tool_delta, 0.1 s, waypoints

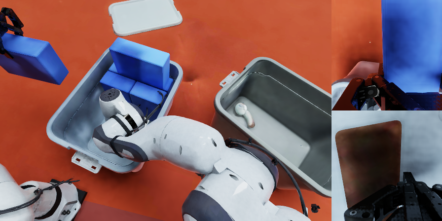R -203 834 256, -4 98 -19, -40 -19 -89, 0. L -495 426 454, 0 100 1, 26 -1 97, 71. Camera 855, 0 89 46, 100 0 0

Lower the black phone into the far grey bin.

R501497494499500500499 L500500500500500500461
